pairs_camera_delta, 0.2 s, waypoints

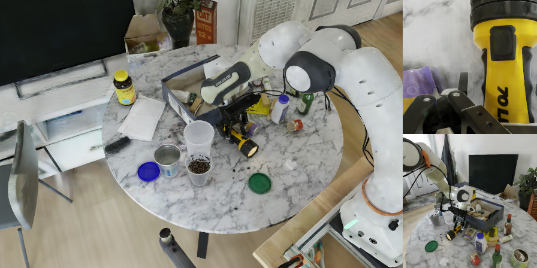R 149 15 1328, 32 84 44, -79 50 -37, 66. Camera 1091, 0 -61 -79

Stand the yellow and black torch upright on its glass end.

position x=-2 y=+2 z=+1 rotation rx=+0.0 ry=-0.2 rz=+0.8 grip=-40
